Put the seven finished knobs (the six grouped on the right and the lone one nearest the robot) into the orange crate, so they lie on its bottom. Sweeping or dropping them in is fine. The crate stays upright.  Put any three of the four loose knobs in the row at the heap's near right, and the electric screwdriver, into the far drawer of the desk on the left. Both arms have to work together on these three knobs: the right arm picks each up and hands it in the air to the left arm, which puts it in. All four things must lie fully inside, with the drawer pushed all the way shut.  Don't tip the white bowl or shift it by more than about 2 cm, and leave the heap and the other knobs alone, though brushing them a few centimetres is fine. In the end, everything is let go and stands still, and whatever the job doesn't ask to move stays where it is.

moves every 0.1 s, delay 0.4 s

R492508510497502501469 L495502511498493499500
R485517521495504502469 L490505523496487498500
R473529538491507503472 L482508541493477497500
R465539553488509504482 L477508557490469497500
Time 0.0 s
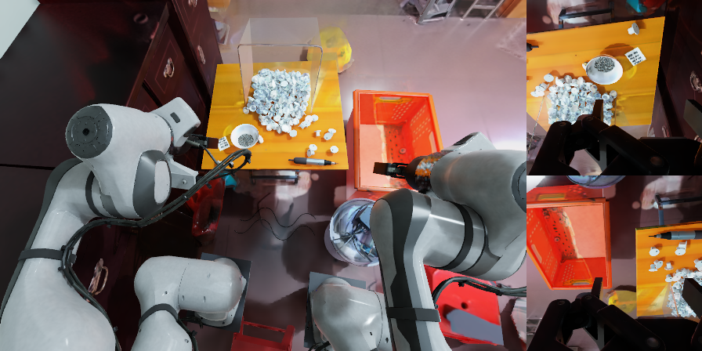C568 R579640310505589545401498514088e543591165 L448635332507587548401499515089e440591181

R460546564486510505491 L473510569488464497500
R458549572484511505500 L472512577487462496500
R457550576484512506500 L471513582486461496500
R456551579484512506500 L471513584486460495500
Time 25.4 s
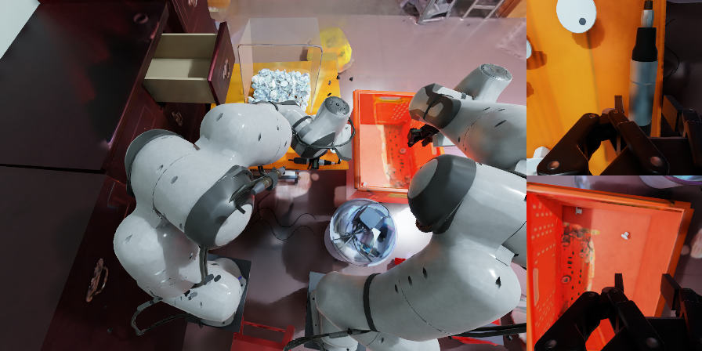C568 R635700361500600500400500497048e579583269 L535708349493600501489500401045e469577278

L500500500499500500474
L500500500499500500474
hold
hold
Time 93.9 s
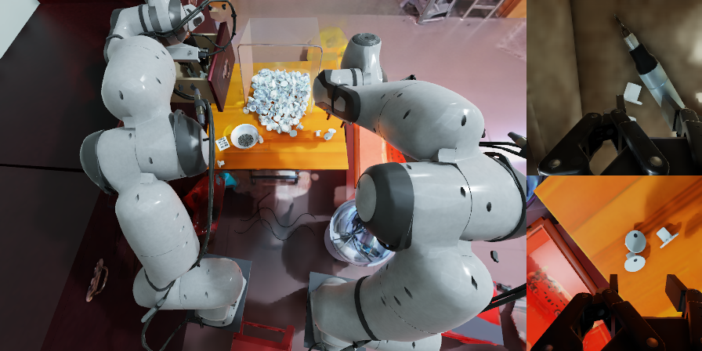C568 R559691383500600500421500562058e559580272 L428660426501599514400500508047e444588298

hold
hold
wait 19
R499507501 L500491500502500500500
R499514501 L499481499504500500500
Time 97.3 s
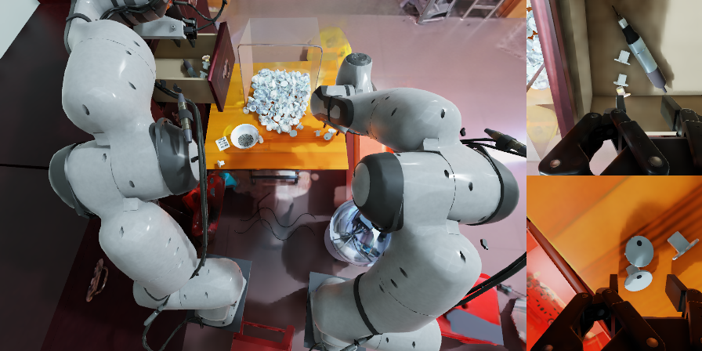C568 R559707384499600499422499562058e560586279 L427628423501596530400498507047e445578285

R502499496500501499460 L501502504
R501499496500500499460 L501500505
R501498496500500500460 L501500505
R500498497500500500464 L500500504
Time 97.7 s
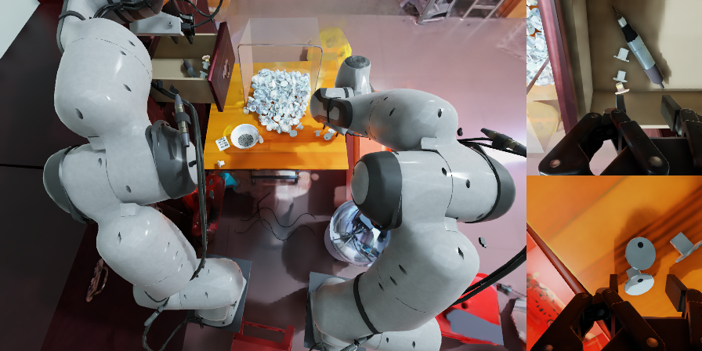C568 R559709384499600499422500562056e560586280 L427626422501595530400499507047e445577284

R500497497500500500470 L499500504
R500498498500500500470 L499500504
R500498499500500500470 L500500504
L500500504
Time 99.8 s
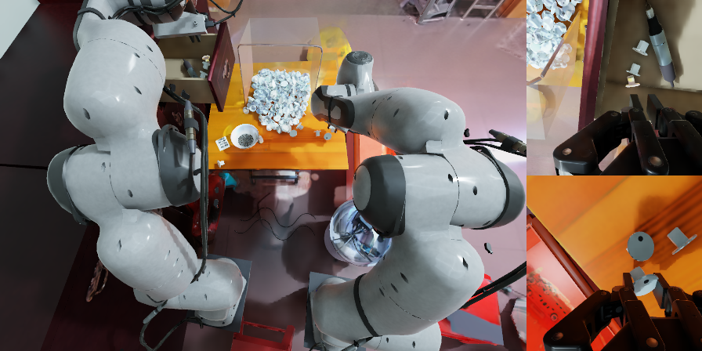C568 R560702384501600502422500563029e559584276 L440626424493593535401498488011e449575281

R581508483498515503490 L525519471510462507500
R581511483498514504490 L507527478510462507500
R580513486498514504490 L495533485510462508500
R578514489499513504490 L488536491510463508500
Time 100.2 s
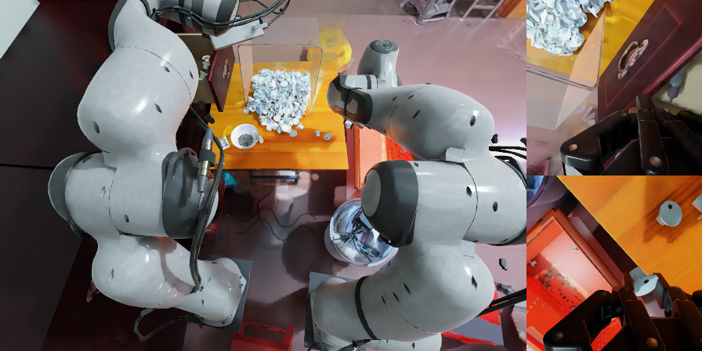C568 R576694382503600502430501571029e562581272 L462625416475589538411494454001e455572273

R577514494499513504490 L487537494509464508500
R567513498500511504490 L488531496509468508500
R558513501500509503490 L489522498508472508500
R535510504499504503490 L487509500506481507500
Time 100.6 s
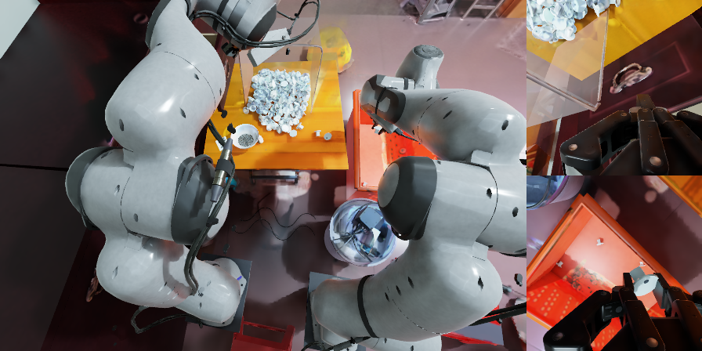C568 R603696376503600500443501582029e568581272 L467633411457584533434496425001e459573274

R516507507499501504490 L484499501505488506500
R503505509499499504518 L478493502503493505500
R498502508499498504518 L473490500503496505500
R480498507499501504528 L467490500502497504500
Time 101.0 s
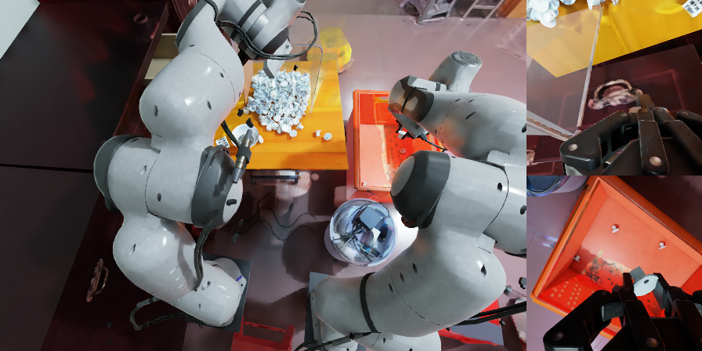C568 R625698372503600501456501590029e574584273 L465645409445580523459498409001e463576280

R463495506499504504522 L464491500502498504500
R439490507499508503513 L456492500501499503500
R420484505499512502500 L450493501501501503500
R406478500499515502500 L442494501501501503500
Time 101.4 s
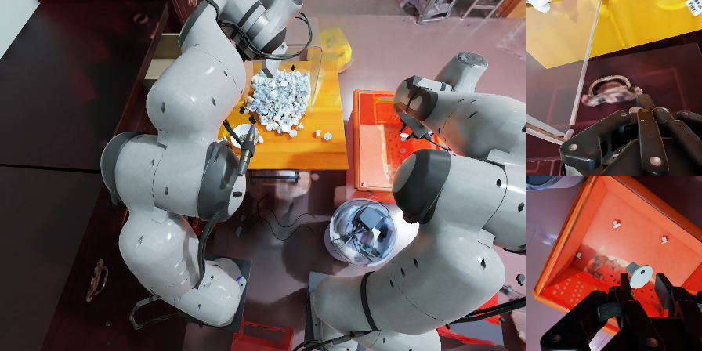C568 R627699373503600501457500590040e575586275 L461646411442579521465500406001e464578282

R401475496499516502500 L432494500501501503500
R402474492499517502500 L427494500501501503500
R404475490499518501500 L425494499501502503500
R408477490498518501500 L426494498501502503500
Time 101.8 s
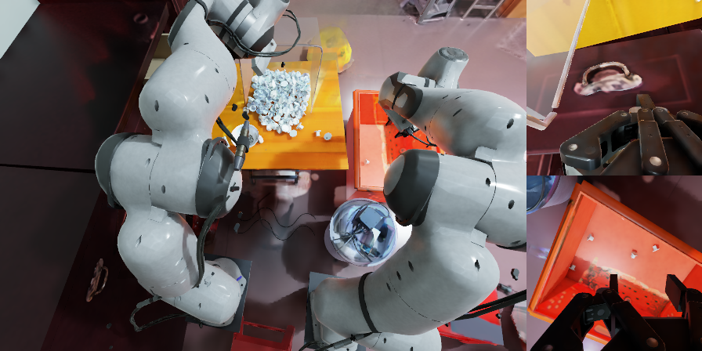C568 R612697377501600501464500593058e571584274 L451646412441578520468500405001e462578283

R410479490498518500500 L428494498501502503500
R425488491498515500500 L431494497501502503500
R439497492498513500500 L434494497500502503500
R463508491498509499500 L441494497500502503500
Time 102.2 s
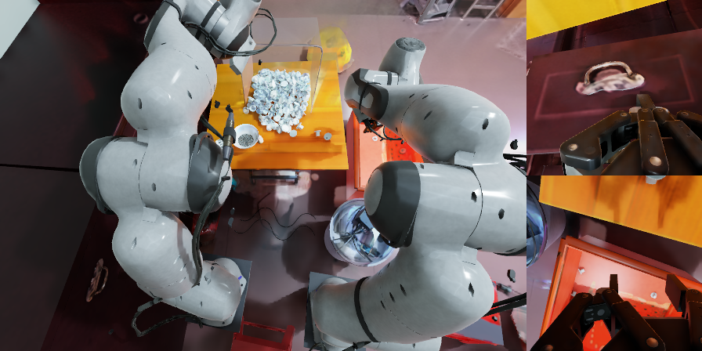C568 R585691379500600501477499597058e562579270 L436646414441578520468500405001e458577283

R482515492498506499500 L447494496
R495513493499504499500 L457495496
R501509497 L465497496
R502506500 L470498496
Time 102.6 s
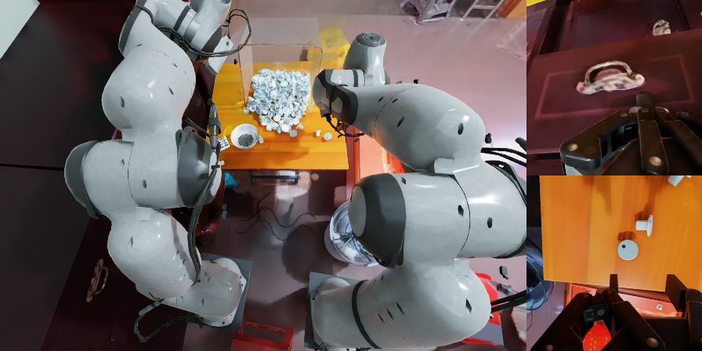C568 R557687379499600501493499600058e554576267 L416645416441578520468500405001e453577283

R502504501 L473499497
R502504502 L475499497
R502504502 L476499497
R501504501 L481499496
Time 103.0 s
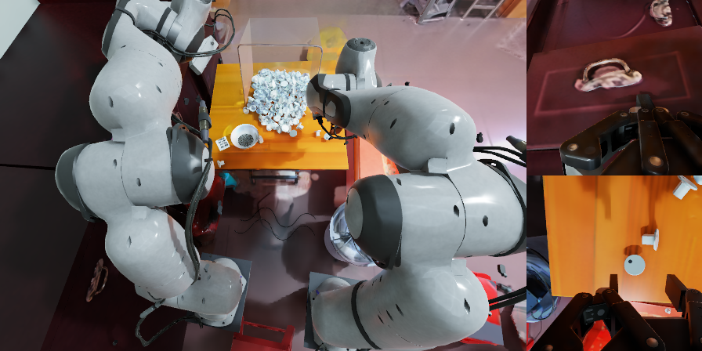C568 R554689376499600499497501600058e553576267 L405644416440577521467500406001e450577283

R501503501 L485499496
R500502501 L488499496
L490499496
L490499496
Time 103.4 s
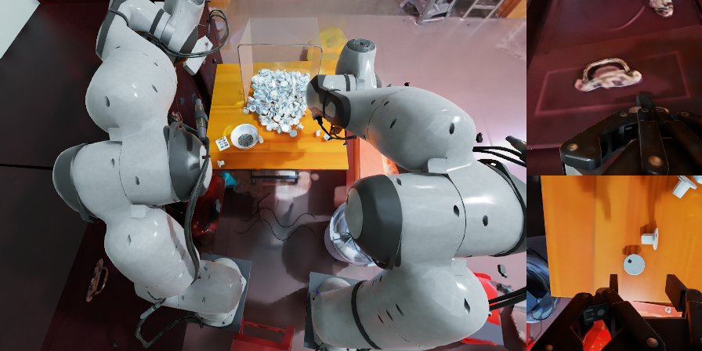C568 R554690377499600500498500600058e553576267 L400644416440577521467500406001e449577283

L490499496
L491500496
L492500496
L492500496
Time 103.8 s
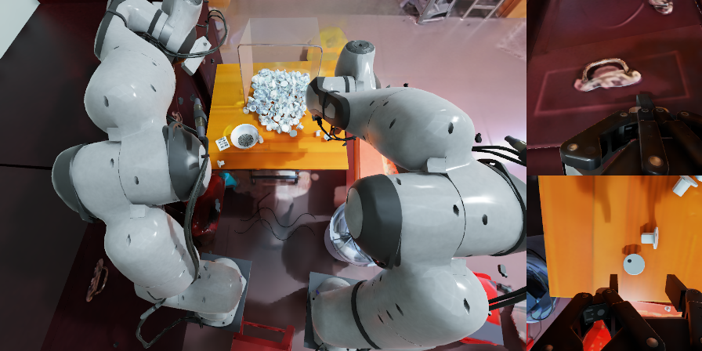C568 R554690377500600500498500600058e553577267 L399644416440577521467500406001e449577283

R500506500 L501500496
R500513500 L509499495
R500523500 L521498492500501500500
R500531500 L534496490499503499500
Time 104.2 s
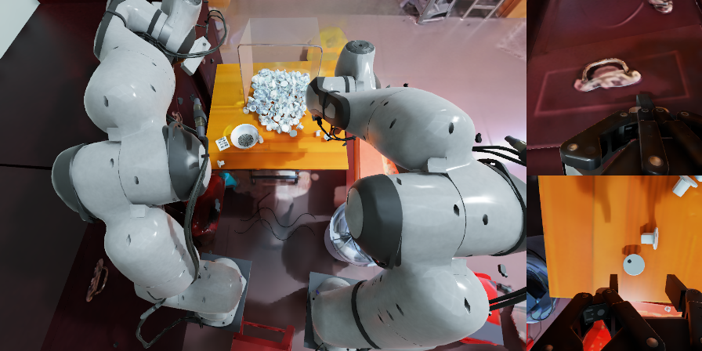C568 R554690377500600500498500600058e554577267 L399644416440577521466500406001e449577283

R500536499 L539487484497510497540
R500537499 L540478477495516495540
R500532499 L532465468492524492540
R501527500 L526457462490531490540
R501516500 L522452459490535488540
